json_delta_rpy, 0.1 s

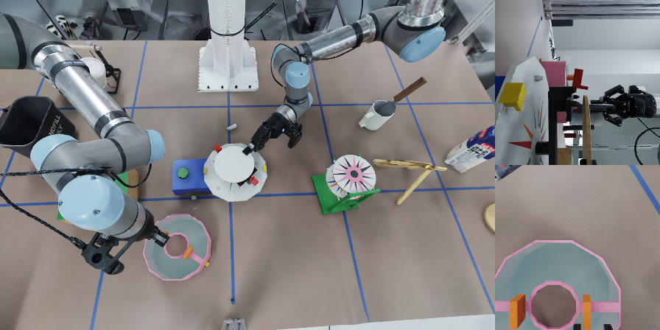R 740 -213 162, 0 0 -100, -55 -84 0, 24. L 486 51 120, 69 -73 0, 0 0 100, 5. Camera 852 -1 823, -41 6 -91, 6 100 4

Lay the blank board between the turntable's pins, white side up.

{"right": {"grip": 0.28}, "left": {"position": {"x": -0.4, "y": -0.1, "z": -0.9}, "grip": 0.00}}
